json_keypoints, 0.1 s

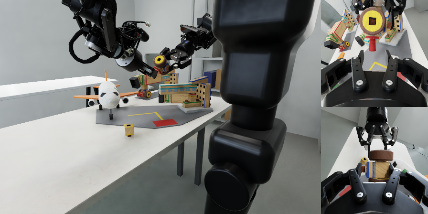R 338 4 242, 12 89 -44, 94 4 34, 59. L 354 77 217, 20 -88 -42, -94 -5 -34, 48. Camera -131 587 296, 62 -73 -29, -77 -64 0
{"right": {"points": [323.9, -103.0, 294.8, 301.3, 2.0, 228.3, 375.2, 5.6, 255.5]}, "left": {"points": [329.5, 182.4, 268.1, 321.7, 74.6, 205.8, 386.0, 78.4, 228.8]}}

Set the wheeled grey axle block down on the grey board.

{"right": {"points": [325.1, -96.9, 287.3, 319.5, 9.6, 229.0, 356.2, 11.6, 242.2]}, "left": {"points": [328.1, 181.6, 267.5, 319.4, 73.8, 205.4, 383.1, 77.0, 227.8]}}
